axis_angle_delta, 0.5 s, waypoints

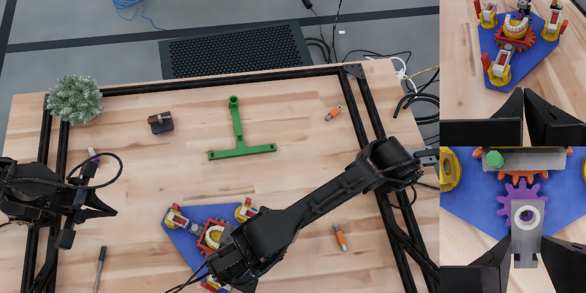R -160 -70 74, 1 0 -100, 86 -51 1, 24. L -54 238 165, -20 -77 -60, -97 25 1, 0. Camera -247 8 884, 41 -3 -91, -10 -99 -2

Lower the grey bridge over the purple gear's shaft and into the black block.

right position: -0.1 -0.1 -0.9; rotation: 0.86 -0.36 0.36 0.2; gripper: 1.3
left position: 0.0 0.0 0.0; rotation: 0.62 -0.38 0.68 0.1
